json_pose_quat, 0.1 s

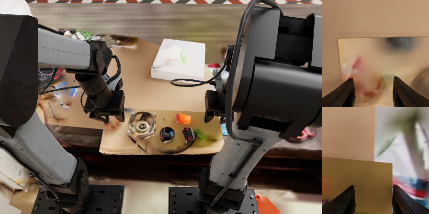R 238 -188 17, 0 18 -98, 0 -98 -18, 45. L 234 108 17, -1 -17 -99, -1 -99 17, 45. Camera -134 -47 580, 59 3 -81, 3 -100 -1
{"right": {"position": [0.238, -0.188, 0.017], "rotation": [0.091, -0.996, 0.000, 0.002], "gripper": 0.045}, "left": {"position": [0.234, 0.108, 0.017], "rotation": [0.084, 0.996, -0.007, -0.004], "gripper": 0.045}}

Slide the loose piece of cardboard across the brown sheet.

{"right": {"position": [0.219, -0.188, 0.020], "rotation": [0.105, -0.994, -0.002, 0.029]}, "left": {"position": [0.228, 0.084, 0.017], "rotation": [0.132, 0.991, -0.019, -0.003]}}
